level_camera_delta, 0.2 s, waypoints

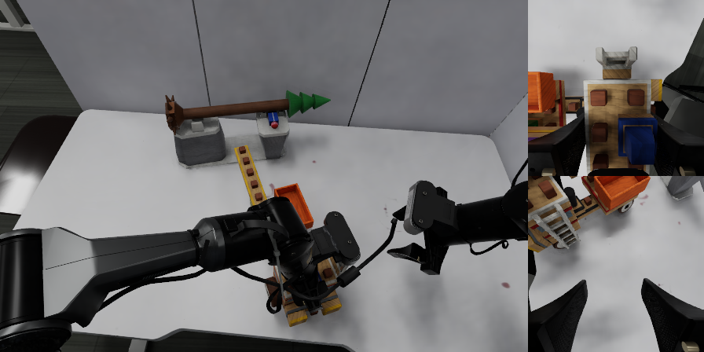R 240 539 252, -46 85 26, 33 -11 94, 65. L 71 572 190, 23 97 8, 30 0 -95, 63. Camera 697, 0 82 57, 100 0 0

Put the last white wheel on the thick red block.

R500500500500500500501 L499508500500500501458
